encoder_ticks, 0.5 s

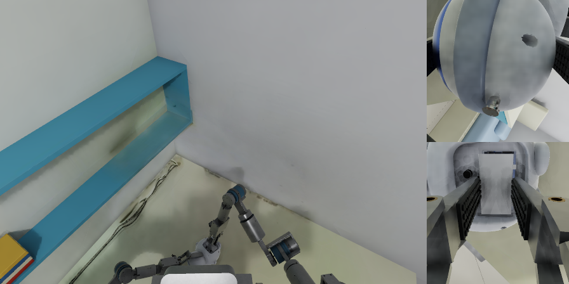R joints 146 -98 -119 -69 42 122 1, 338 -29 97, -20 21 -96, 67 -68 -29, 28. L joints 84 54 123 108 -75 -46 127, 272 40 66, 28 -81 -51, 39 -38 83, 88. Camera -64 -27 1299, 69 -1 -73, -2 -100 0
3712,930,699,1265,2526,3440,2061,28,3001,2664,3448,3276,1190,1529,3493,88

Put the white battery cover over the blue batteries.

3712,930,699,1265,2526,3440,2061,43,3000,2664,3449,3276,1195,1524,3489,47
